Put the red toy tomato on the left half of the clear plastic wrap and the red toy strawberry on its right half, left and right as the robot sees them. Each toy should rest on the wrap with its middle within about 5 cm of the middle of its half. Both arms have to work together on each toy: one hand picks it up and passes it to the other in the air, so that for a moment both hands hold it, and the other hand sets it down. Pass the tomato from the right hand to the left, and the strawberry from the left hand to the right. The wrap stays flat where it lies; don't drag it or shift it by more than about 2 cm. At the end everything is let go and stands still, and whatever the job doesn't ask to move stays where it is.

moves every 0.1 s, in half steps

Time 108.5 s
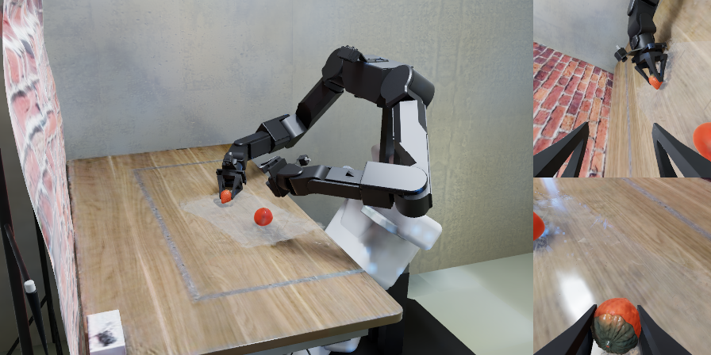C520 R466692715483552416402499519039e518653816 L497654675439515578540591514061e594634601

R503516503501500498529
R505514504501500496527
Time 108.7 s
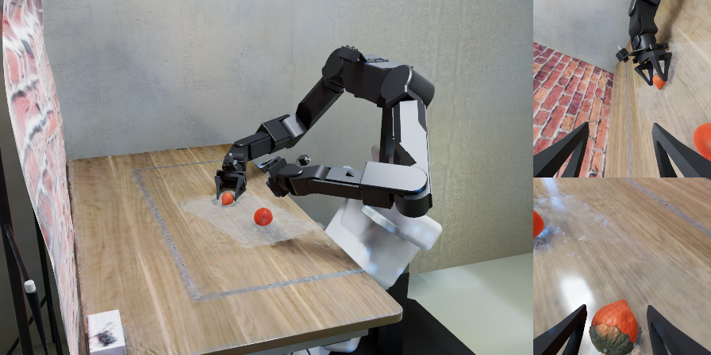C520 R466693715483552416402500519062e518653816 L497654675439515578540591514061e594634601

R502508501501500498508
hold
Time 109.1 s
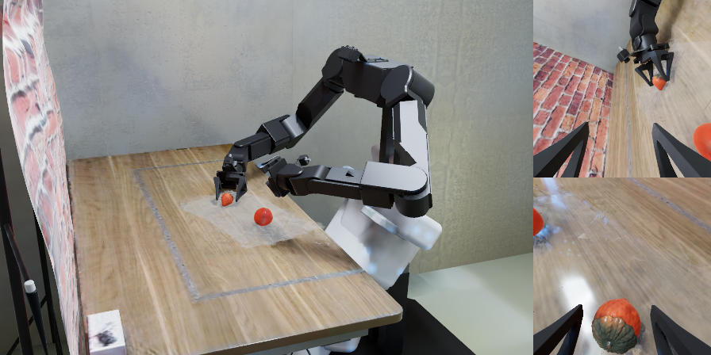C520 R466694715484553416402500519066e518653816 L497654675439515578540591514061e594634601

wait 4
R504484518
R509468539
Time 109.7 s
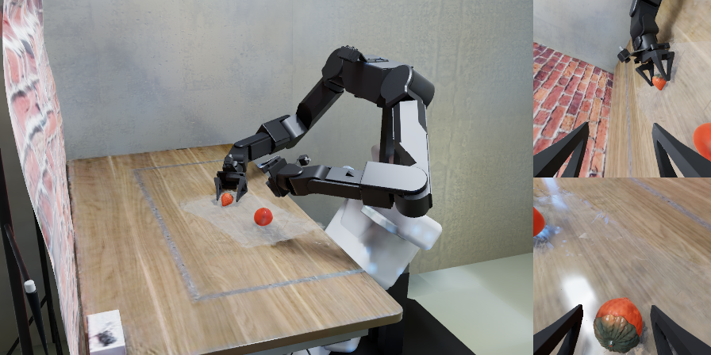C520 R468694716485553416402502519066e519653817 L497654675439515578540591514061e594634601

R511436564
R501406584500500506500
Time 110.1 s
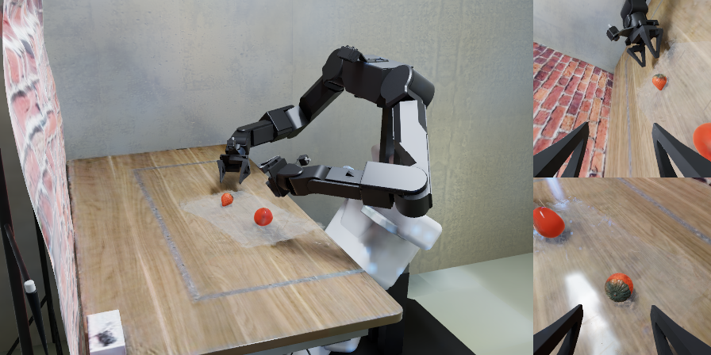C520 R469681729485553417402503520066e522645829 L497654675439515578540591514061e594634601

R509426527
R505444521500498506500
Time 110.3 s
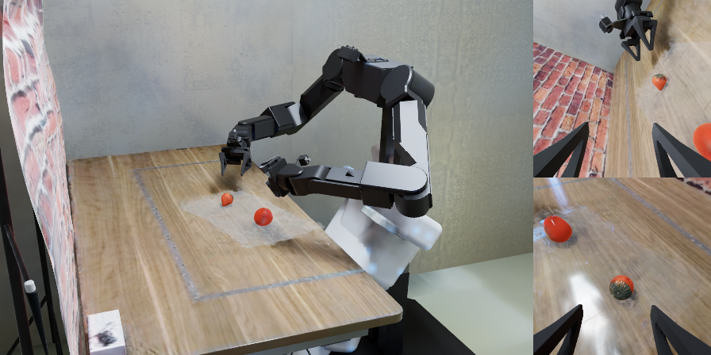C520 R471675731485553417402502519066e522643832 L497654675439515578540591514061e594634601

R499464515
R497478508
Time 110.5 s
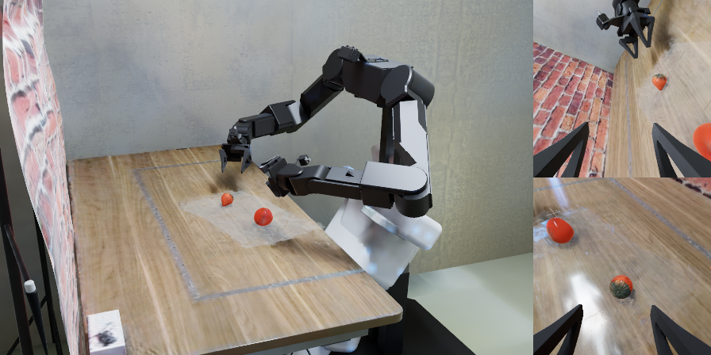C520 R471674732485553417402501519066e523642833 L497654675439515578540591514061e594634601

R499484504
R499484504
R499484504
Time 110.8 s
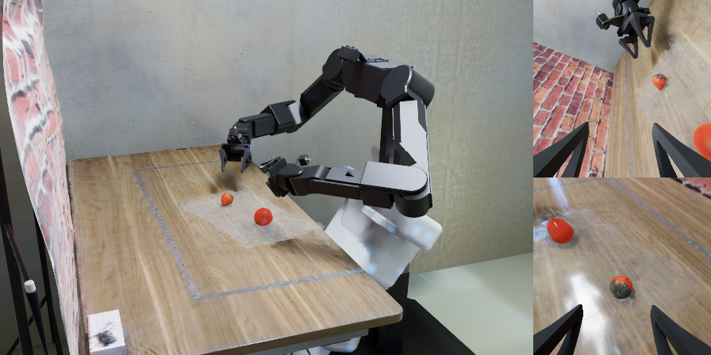C520 R471673732485553417402501519066e523642833 L497654675439515578540591514061e594634601

R499486504
R496488505
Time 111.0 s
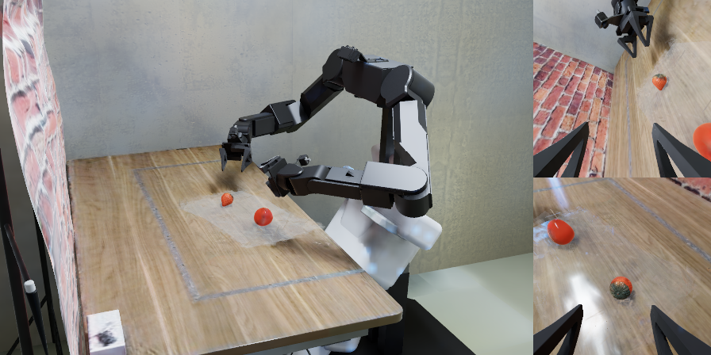C520 R471672732484553417402501519066e523641834 L497654675439515578540591514061e594634601

R497494503
R499496502
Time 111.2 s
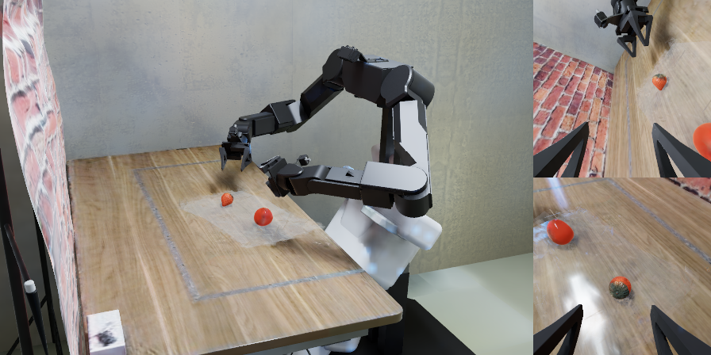C520 R470672732484553417402500519066e523641834 L497654675439515578540591514061e594634601

hold
hold
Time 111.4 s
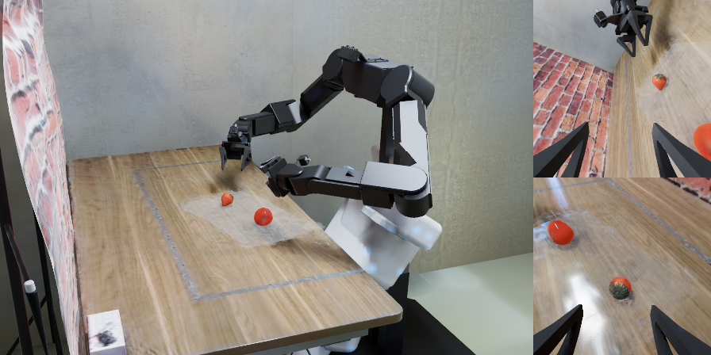C520 R471672732484553417402500519066e523641834 L497654675439515578540591514061e594634601

hold
hold
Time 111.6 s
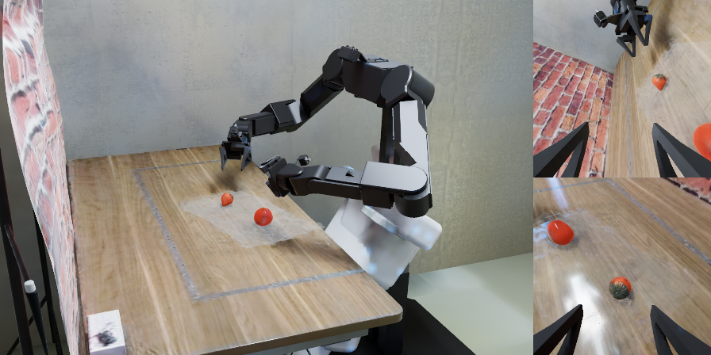C520 R470672732484553417402500519066e523641834 L497654675439515578540591514061e594634601

hold
hold
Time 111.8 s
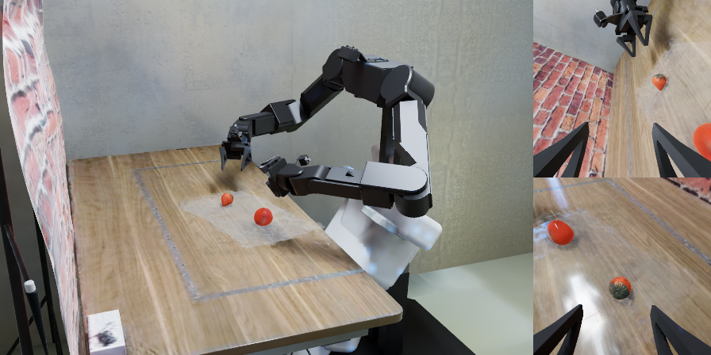C520 R470672732484553417402500519066e523641834 L497654675439515578540591514061e594634601

hold
hold
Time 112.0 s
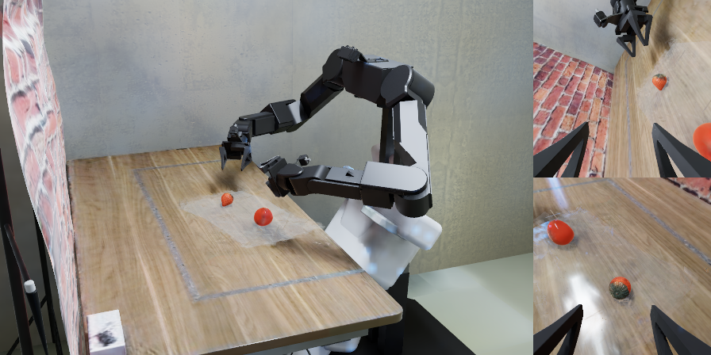C520 R470672732484553417402500519066e523641834 L497654675439515578540591514061e594634601

hold
hold
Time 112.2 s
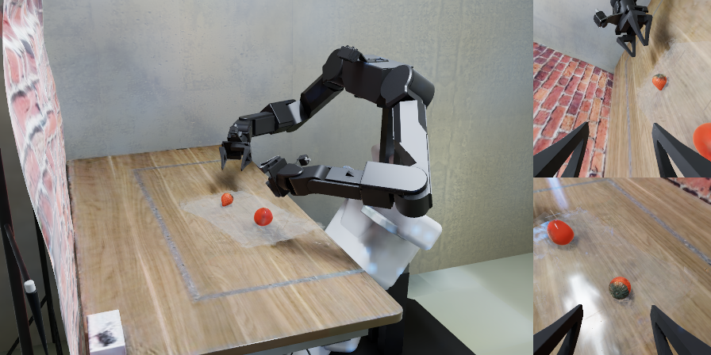C520 R470672732484553417402500519066e523641834 L497654675439515578540591514061e594634601

hold
hold
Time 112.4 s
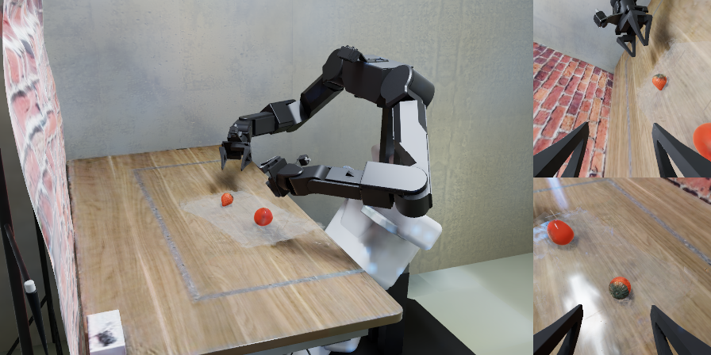C520 R470672732484553417402500519066e523641834 L497654675439515578540591514061e594634601

hold
hold
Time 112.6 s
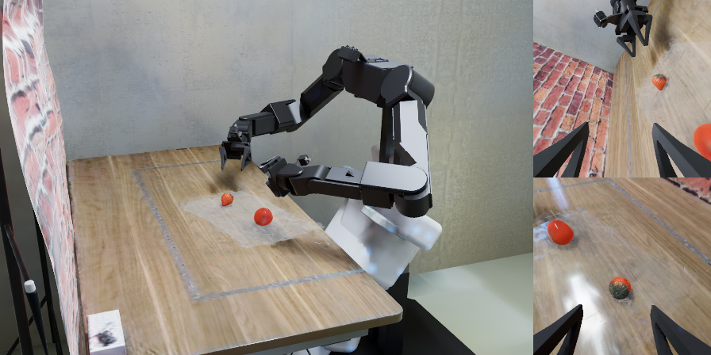C520 R470672732484553417402500519066e523641834 L497654675439515578540591514061e594634601

done
